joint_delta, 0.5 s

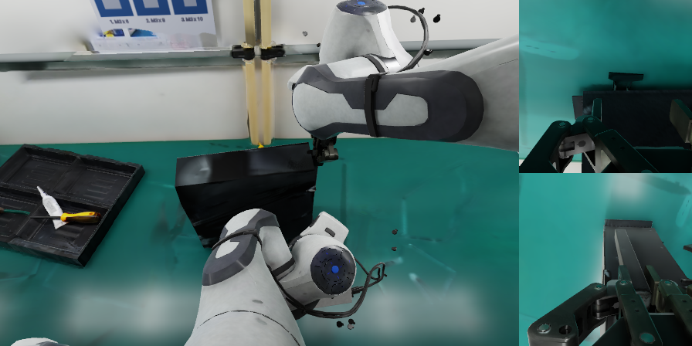R joints 40 -5 -19 -125 0 128 -76, 509 -128 275, 11 6 -99, -99 -11 -12, 19. L joints 61 -37 -119 -138 -1 168 -74, 387 -78 78, 54 7 -84, -12 99 0, 67. Camera 9 -13 795, 66 3 -75, 0 -100 -3

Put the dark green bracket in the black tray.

R504497507515499494511481 L500500500500500500500501
